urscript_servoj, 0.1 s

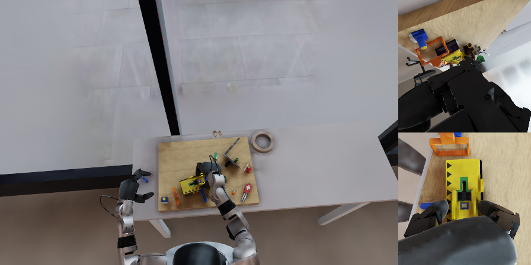R joints -39 -6 23 16 -52 34 37, 343 -11 78, -19 46 -87, 96 28 -7, 48, tips -13 47 129, -15 103 126, -47 34 57. L joints -2 32 14 -7 11 1 -18, 309 187 153, 27 -89 -38, 90 10 42, 63, tips 31 41 121, 33 115 127, 51 33 44. Camera -41 -21 1173, 49 0 -87, -3 -100 -2
servoj([-0.6726, -0.0976, 0.4006, 0.2749, -0.9094, 0.5986, 0.6518]) # right
rq_move(127) # right
set_thumb([-0.013, 0.047, 0.129]) # right
set_index([-0.015, 0.103, 0.126]) # right
set_middle([-0.047, 0.034, 0.057]) # right
servoj([-0.0434, 0.5609, 0.2380, -0.1188, 0.1918, 0.0130, -0.3144]) # left
rq_move(86) # left
set_thumb([0.031, 0.041, 0.121]) # left
set_index([0.033, 0.115, 0.127]) # left
set_middle([0.051, 0.033, 0.044]) # left

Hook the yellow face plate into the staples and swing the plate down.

servoj([-0.6860, -0.1113, 0.3975, 0.2417, -0.9167, 0.6193, 0.6943]) # right
rq_move(109) # right
set_index([-0.014, 0.103, 0.126]) # right
servoj([-0.0536, 0.5812, 0.2201, -0.1012, 0.2030, -0.0235, -0.3261]) # left
rq_move(185) # left
set_thumb([0.029, 0.046, 0.122]) # left
set_index([0.032, 0.110, 0.127]) # left
